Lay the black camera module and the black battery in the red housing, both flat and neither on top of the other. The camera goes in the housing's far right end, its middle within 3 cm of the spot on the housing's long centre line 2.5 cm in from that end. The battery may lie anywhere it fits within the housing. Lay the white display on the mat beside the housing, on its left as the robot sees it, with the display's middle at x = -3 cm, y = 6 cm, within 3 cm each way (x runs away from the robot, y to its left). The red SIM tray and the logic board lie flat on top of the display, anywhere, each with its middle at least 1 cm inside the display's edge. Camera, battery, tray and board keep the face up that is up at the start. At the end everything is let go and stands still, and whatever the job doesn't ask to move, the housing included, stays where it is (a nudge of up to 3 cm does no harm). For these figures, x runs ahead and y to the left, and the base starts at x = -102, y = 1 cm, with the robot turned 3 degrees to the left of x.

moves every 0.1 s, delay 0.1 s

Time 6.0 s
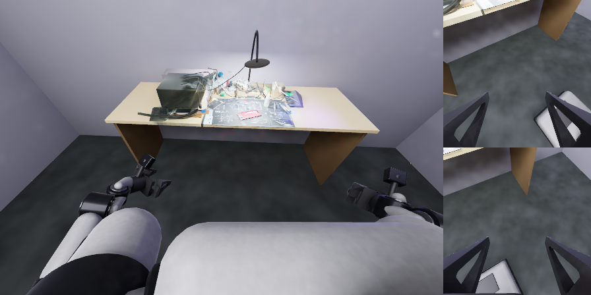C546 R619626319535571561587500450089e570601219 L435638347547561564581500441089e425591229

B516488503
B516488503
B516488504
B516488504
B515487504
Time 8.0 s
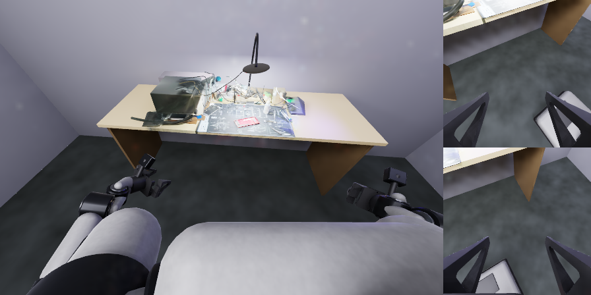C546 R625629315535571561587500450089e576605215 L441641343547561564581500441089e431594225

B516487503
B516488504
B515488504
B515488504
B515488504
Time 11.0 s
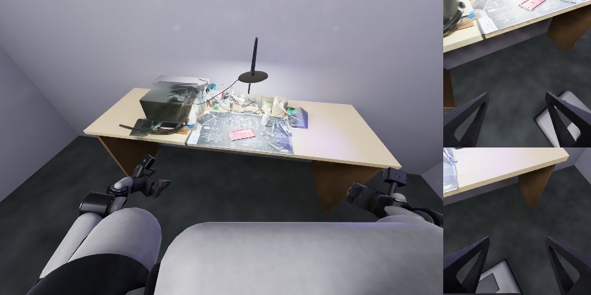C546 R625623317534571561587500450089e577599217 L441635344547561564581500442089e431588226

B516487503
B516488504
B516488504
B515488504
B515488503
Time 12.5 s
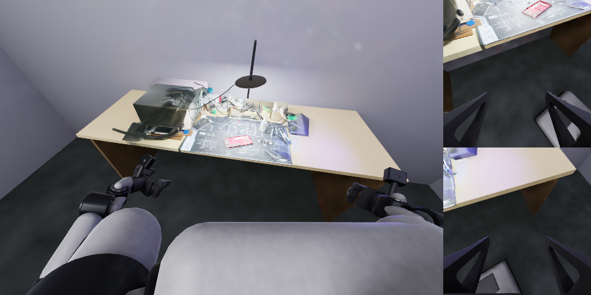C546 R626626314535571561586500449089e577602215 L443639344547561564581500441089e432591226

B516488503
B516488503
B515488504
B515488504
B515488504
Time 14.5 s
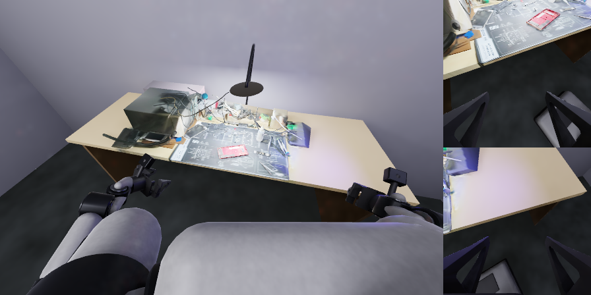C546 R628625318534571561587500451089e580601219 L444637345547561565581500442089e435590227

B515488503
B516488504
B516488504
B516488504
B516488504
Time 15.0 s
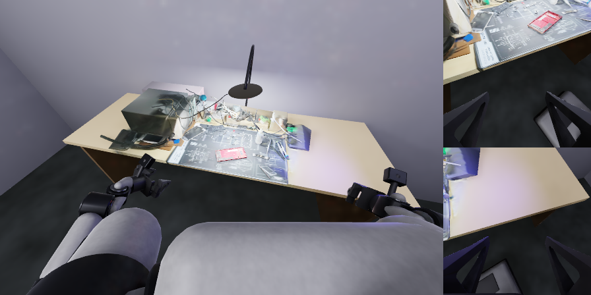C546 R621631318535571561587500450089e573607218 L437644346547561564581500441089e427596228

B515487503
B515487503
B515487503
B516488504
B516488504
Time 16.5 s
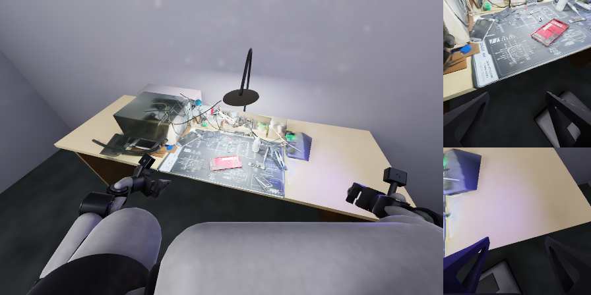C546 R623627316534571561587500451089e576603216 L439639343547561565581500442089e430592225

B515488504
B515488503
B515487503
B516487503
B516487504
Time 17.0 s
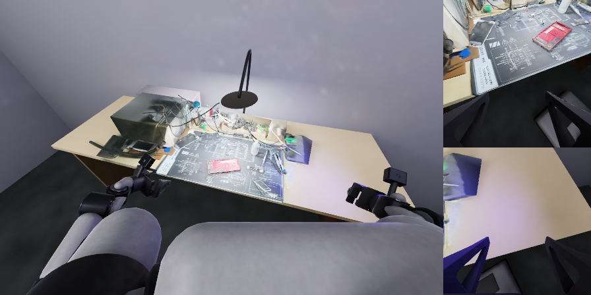C546 R627627315535571560586500449089e577602216 L443639345548561564580500440089e432592227

B516488504
B516488504
B515488504
B515488504
B515488504
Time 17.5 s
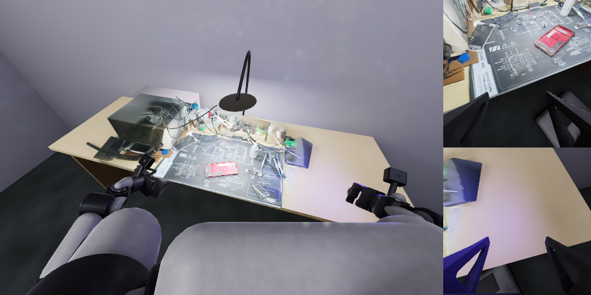C546 R625628316535571561587500450089e577604217 L441641345547561564581500441089e432593227

B515488503
B516487503
B516487503
B516487504
B516487504
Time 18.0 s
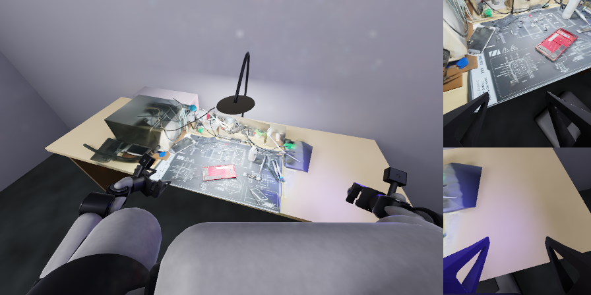C546 R622625312535571561587500450089e574600212 L438637339547561564581500441089e428590221

B515488504
B515488504
B515488503
B515488503
B516488503
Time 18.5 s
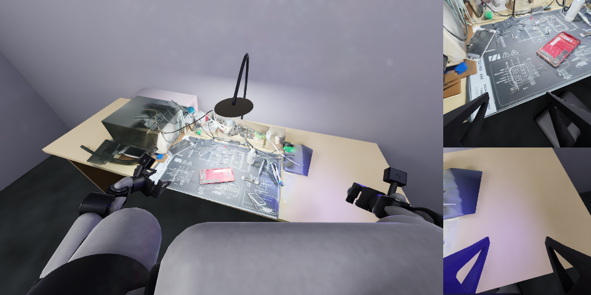C547 R626630316533571562588500452089e580605216 L442642340546561565582500443089e434595222

B516488504
B516487504
B516487504
B515487504
B515487504
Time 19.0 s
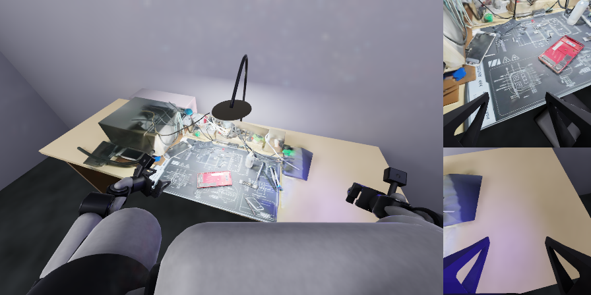C546 R625626316534571561587500450089e576602216 L440639343547561564581500442089e431591225

B515488503
B515488503
B516488503
B516488504
B516488504
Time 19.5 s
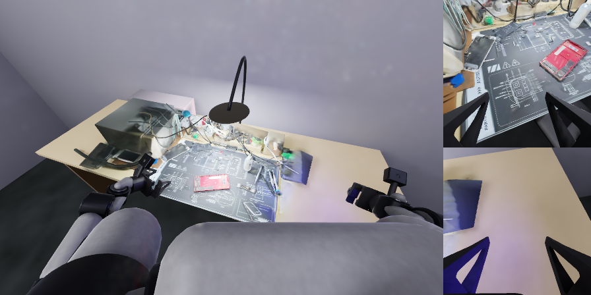C546 R626626316535571561587500450089e578602216 L442639343547561564581500442089e432591225

B516487504
B515487504
B515487504
B515488503
B515488503
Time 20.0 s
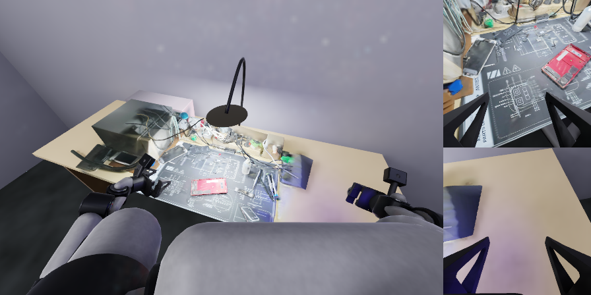C546 R625627315534571561587500451089e577602215 L441639341546561565581500442089e432592223

B515488503
B515488504
B516488504
B516487504
B516487504
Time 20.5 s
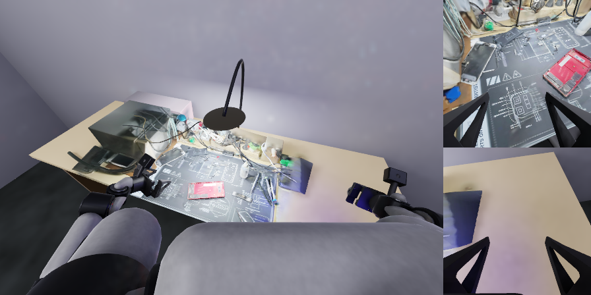C547 R625627313535571561587500450089e576603214 L441640341547561564581500441089e431592224

B516487503
B515487503
B515488504
B515488504
B515488504
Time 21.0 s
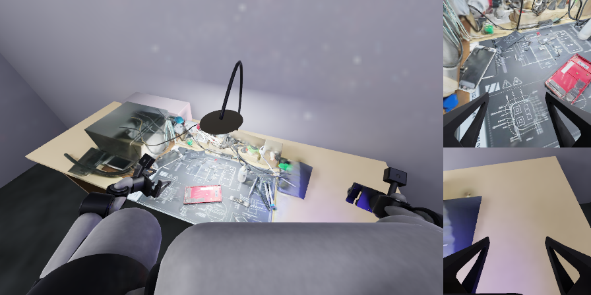C546 R623629320535571561587500450089e575604220 L439641348547561564581500441089e430594230

B516488503
B516488503
B512491502
B508493502
B504496501
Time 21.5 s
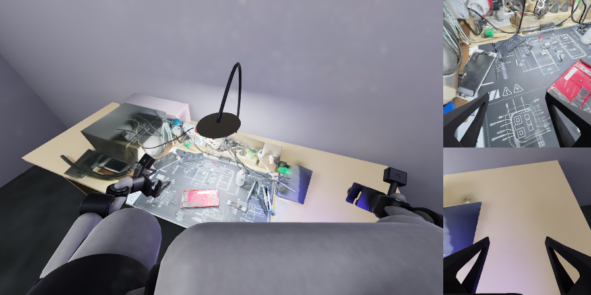C546 R623630313535571561586500449089e574605214 L439642342547561564581500441089e429595224

hold
hold
hold
L492505511501496499460
L484511522503493499460
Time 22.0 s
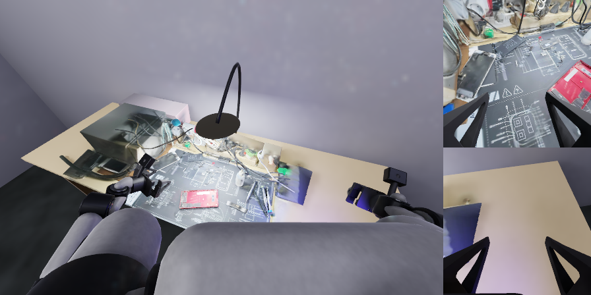C546 R622628315535571561587500450089e574603215 L438641344547560565581499442076e429593227

L477514529505491499460
L477511530505491498472
L479510528505491498488
L480509527505491499500
L489505516503495499500
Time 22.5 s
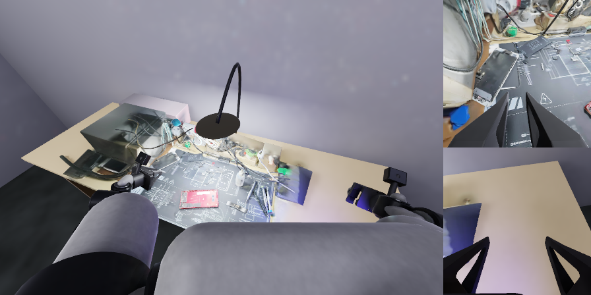C546 R622628314535571561586500450089e574603215 L428649357538554575589500455027e431597237

L491504514503496499500
L490505515503496499500
L488507515502495499500
L493502510502497499500
L495501509502497500500
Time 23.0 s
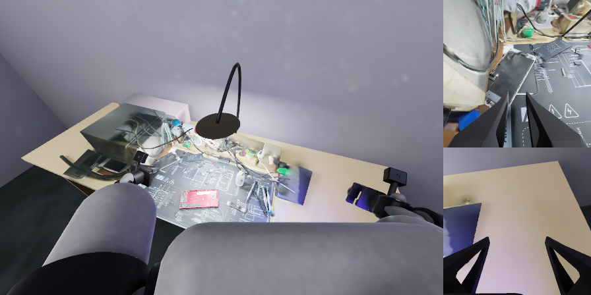C546 R622628314535571561586500450089e574603215 L423651363534551579592500460027e433598244

L495504508501497500500
L495504508501497499500
L495502507
L496502507502498500500
L497503506
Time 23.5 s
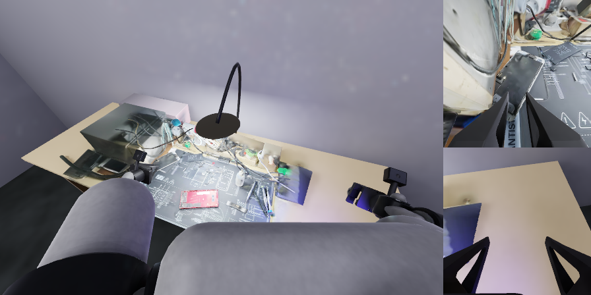C546 R622628314535571561586500450089e574603215 L420653366531549581593500464027e434599247

L497503506501498499500
L497501505
L499500503
hold
hold
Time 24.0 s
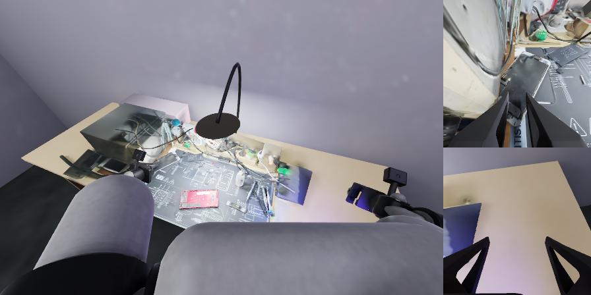C546 R622628314535571561586500450089e574603215 L419654368530548582594500466027e434599249

hold
hold
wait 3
L501503500
L502507499
L501508499
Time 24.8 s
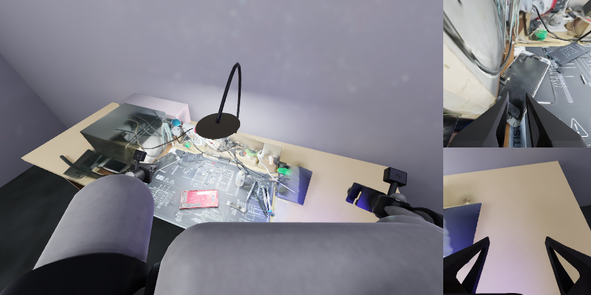C546 R622628314535571561586500450089e574603215 L420655368530548582594500465027e435599250

L500506500
L499506500
L501510499
L501509498
L501508496
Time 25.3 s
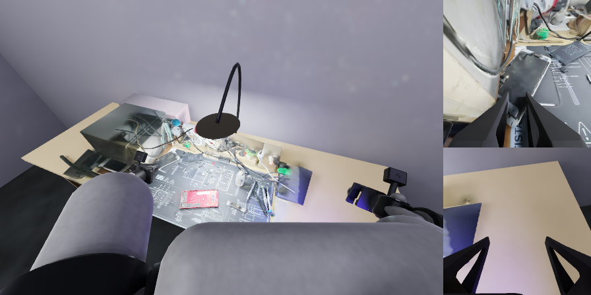C546 R622628314535571561586500450089e574603215 L419656370530546583594501466027e436600251

L502508492498495500500
L503507489498490500500
L504508485498486499500
L503508484498484499500
L503508483497483499500
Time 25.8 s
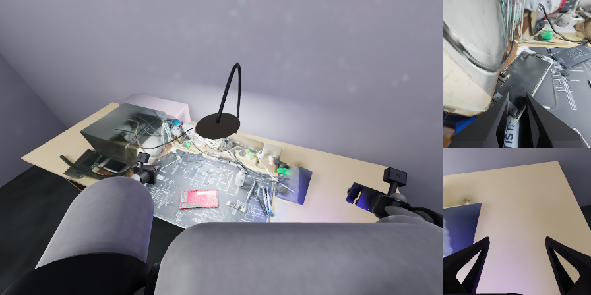C546 R622628314535571561586500450089e574603215 L421656368516546587598502481027e441603247

L503508483497483498500
L503508482498483498500
L503508481498483499500
L502508478498483499500
L500507476498484499500
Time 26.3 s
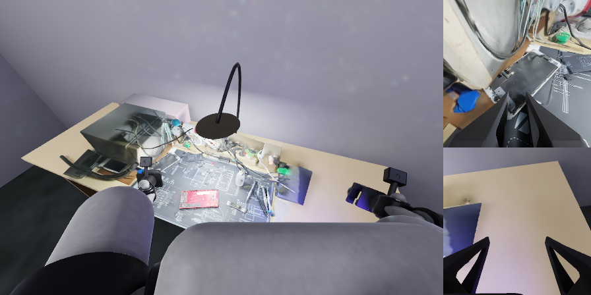C546 R622628314535571561586500450089e574603215 L422656362491546589599501510027e450608239

L497507468498488499500
L492507461497492499500
L491508468497495499500
L494508479497497499500
L498497488497498499500
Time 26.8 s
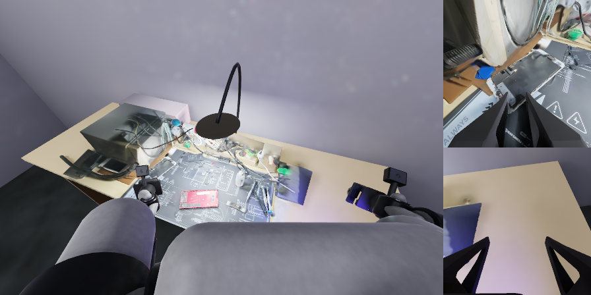C546 R622628314535571561586500450089e574603215 L421656352481545587598501521027e455609231

L498487490497499499500
L497489498498507499500
L497491508499516500500
L496496510499520501500
L495495512499519502500
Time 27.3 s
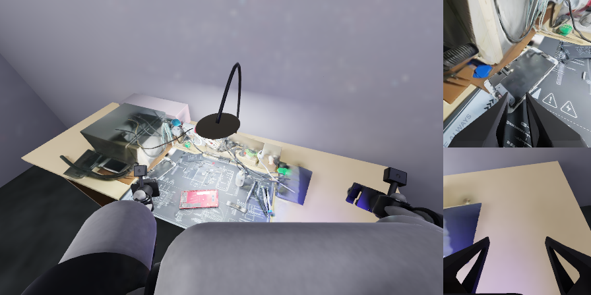C546 R622628314535571561586500450089e574603215 L421655351496550586600499506027e450607230

L495494513499519501500
L495493514500520501500
L494491514500518501500
L495492512500515501500
L496492511500513501500
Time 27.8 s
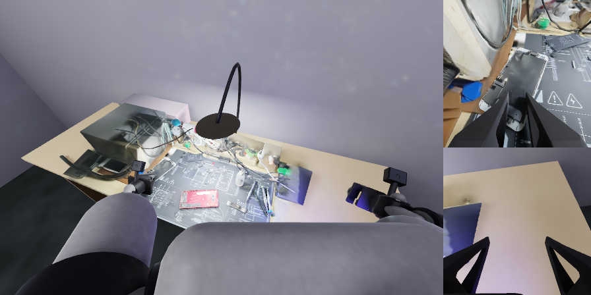C546 R622628314535571561586500450089e574603215 L420655356522552583597500475027e438602236

L499495509500513501500
L499495509500513501500
L498494510500514501500
L497493507500509501500
L497493505501503501500
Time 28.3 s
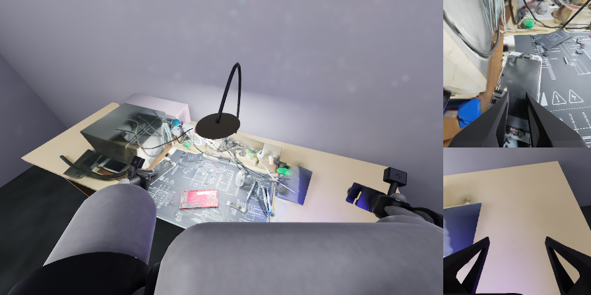C546 R622628314535571561586500450089e574603215 L420655359537553576590499456027e432598242

L499495502
L500496501
L500496501
L500496501
L500496501
L499497501
L500498500
L500498500
hold
L500498501
L500498501
hold
L501502501
L502504503
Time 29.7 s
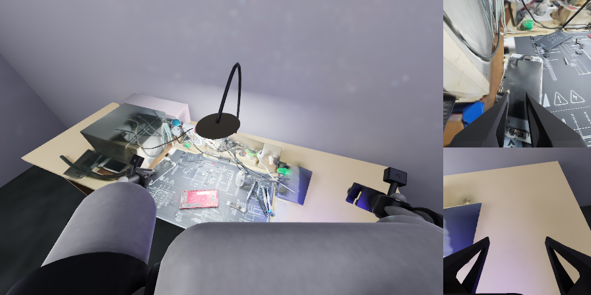C546 R622628314535571561586500450089e574603215 L420654360538552576589500455027e431597244

L501506503
L499507501
L500509500
L501511500
L501508500
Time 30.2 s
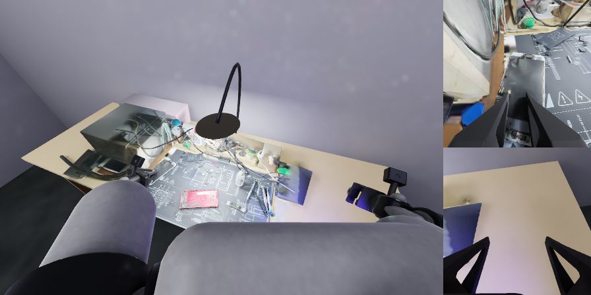C546 R622628314535571561586500450089e574603215 L419656361538552577589502455027e431597245

L501507498
L501507495
L501506493
L502506478498498499500
L502507463498496499500
L508510457497495499500
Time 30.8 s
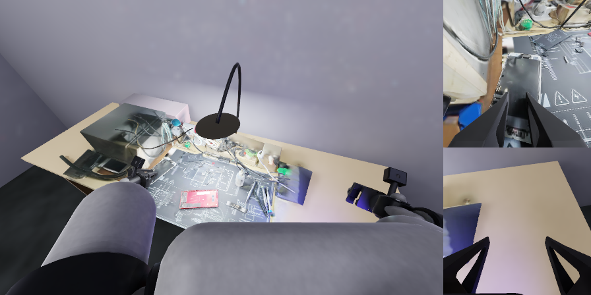C546 R622628314535571561586500450089e574603215 L421656355538551577590501455027e432598241

L513509460497494500500
L511508474497496500500
L510508474498496499500
L513507470498495499500
L512508475498496499500
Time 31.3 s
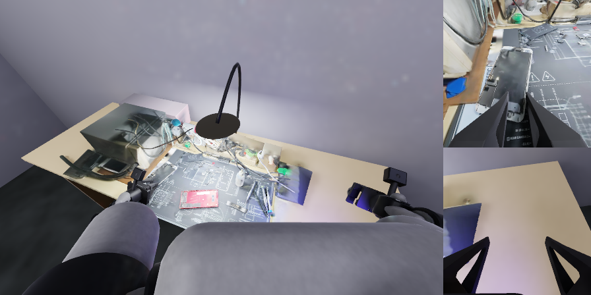C546 R622628314535571561586500450089e574603215 L427656342533551579592502460027e436599225

L512508475497495499500
L513507470497494500500
L512507474498495499500
L508508477498496499500
L507507477498495500500
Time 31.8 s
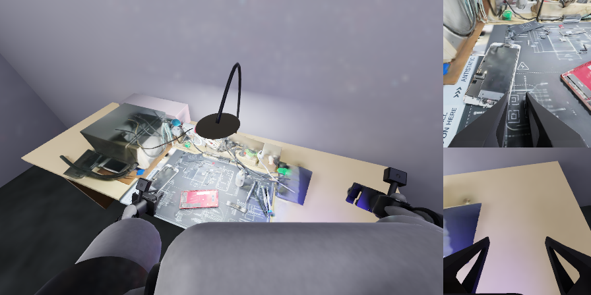C546 R622628314535571561586500450089e574603215 L434656333530551581593501465027e442598214

L510507474498495500500e521499478
L505507482497497500500e518501486
L502506487498497499500
L502505488498498499500
L502495489498498500500
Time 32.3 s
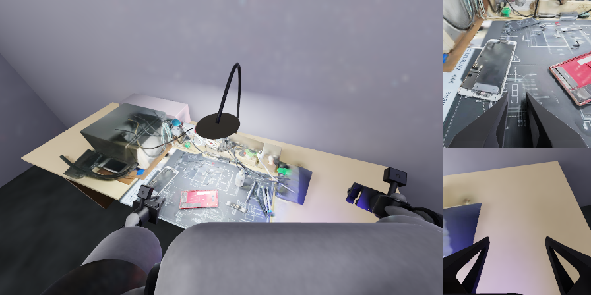C546 R622628314535571561586500450089e574603215 L437657327527551582595501468027e447598208

L499484493
L498486498
L499496499e507501498
L498503497e507502499
L498503497
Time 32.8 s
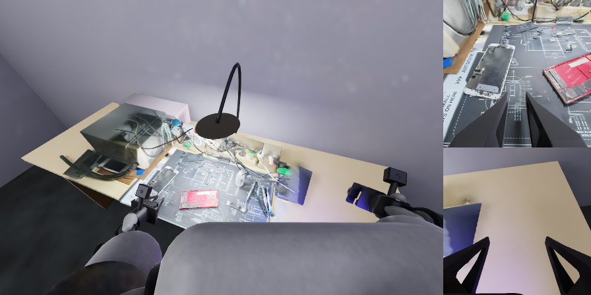C546 R622628314535571561586500450089e574603215 L438652325526552581595501469027e449597205

L498503498
L498503498
L498502498
hold
hold
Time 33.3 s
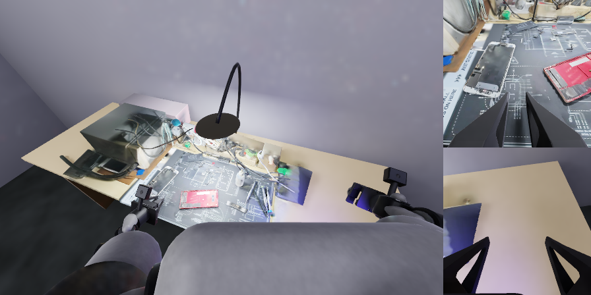C546 R622628314535571561586500450089e574603215 L437653325526552581595501469027e449598207

hold
L494498512500502500500
L487495524500505500500
L483493532500506500500
L485492533501506500500
L491496520501504500500e492504520
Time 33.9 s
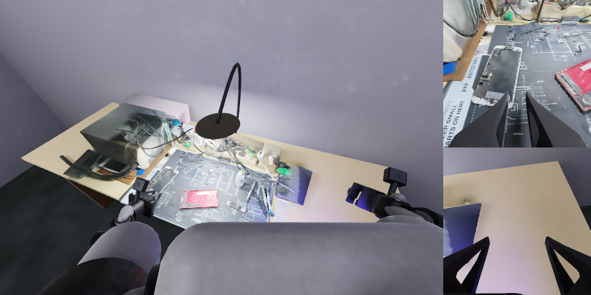C546 R622628314535571561586500450089e574603215 L431652334530553579593500464027e445600214

L494498517501504500500e495504517
L494500516500504500500
L492499518501503500500
L496495513502503500500
L497497510501503501500
